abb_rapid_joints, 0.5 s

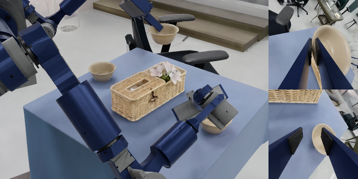R joints -68 53 75 -92 69 66 -72, 552 -255 89, 47 56 -68, 88 -25 40, 43. L joints -128 -109 108 -89 -3 85 -26, 654 135 228, 61 -39 -69, -14 -91 40, 7. Camera -56 -904 715, 42 74 -53, 87 -50 0
T_ROB_R: MoveAbsJ [-68.0,53.1,74.6,-92.0,68.9,65.5,-72.0], vmax, fine, tool0;
T_ROB_R: g_MoveTo 42.7;
T_ROB_L: MoveAbsJ [-128.2,-108.9,108.4,-89.1,-2.9,84.6,-26.1], vmax, fine, tool0;
T_ROB_L: g_MoveTo 6.8;

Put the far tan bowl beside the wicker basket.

T_ROB_R: g_MoveTo 42.3;
T_ROB_L: MoveAbsJ [-125.8,-110.2,108.5,-79.9,5.2,72.7,-33.0], vmax, fine, tool0;
T_ROB_L: g_MoveTo 0.0;
